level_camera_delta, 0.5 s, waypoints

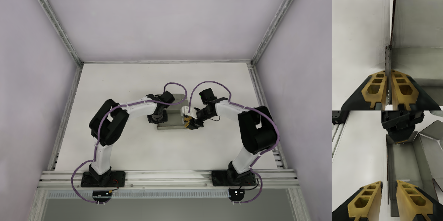R 103 890 425, -67 74 -5, 1 7 100, 25. L -48 929 463, -2 98 20, 100 2 3, 7. Camera 955, 0 87 49, 100 0 0

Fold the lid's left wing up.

R515499534476535495508 L500500500500500500499
